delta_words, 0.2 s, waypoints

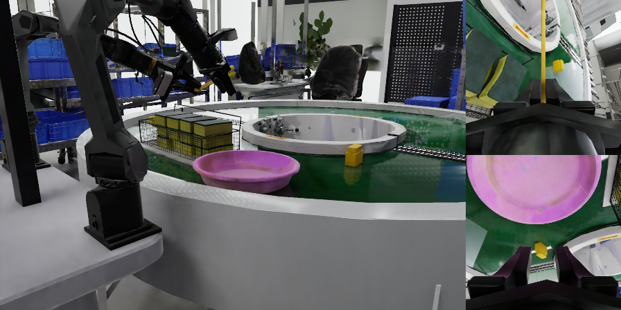R -15 88 976, 51 81 29, -43 -5 90, 27. L -109 103 1185, 87 42 25, 49 -79 -37, 5. Camera 327, 0 25 97, 100 0 0

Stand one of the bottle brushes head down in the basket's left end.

R left 8 down 16 near 60 tipnear 1 cw 3 L left 50 up 70 away 90 tipnear 27 ccw 26 tipright 9 close 5
